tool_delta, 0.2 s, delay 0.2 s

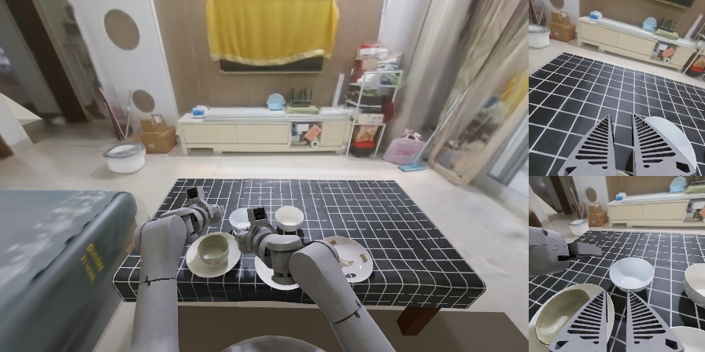R -78 568 520, -36 58 73, 93 13 35, 32. L -190 566 626, 4 58 81, 96 -25 13, 33. Base. Camera 675, 0 55 84, 100 0 0

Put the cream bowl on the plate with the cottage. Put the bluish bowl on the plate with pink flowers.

R523612511510500494501 L478531495498497495501 B500500500
